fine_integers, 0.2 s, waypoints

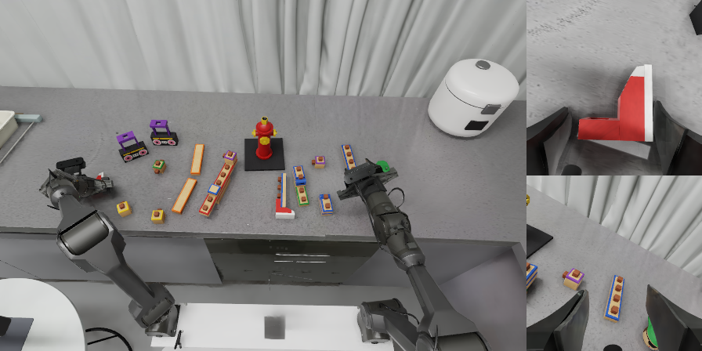R 351 -243 172, 94 12 -32, 26 -87 42, 54. L 353 569 14, 48 13 -87, 25 -97 -1, 79. Camera -145 11 870, 55 1 -83, 3 -100 0
35081,-24349,17244,23047,6965,17090,5424,35253,56860,1371,-29474,-3682,-7792,7938

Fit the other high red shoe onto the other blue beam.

35080,-24362,17250,23066,7024,17061,5576,35224,56813,1519,-29389,-3660,-7981,7964
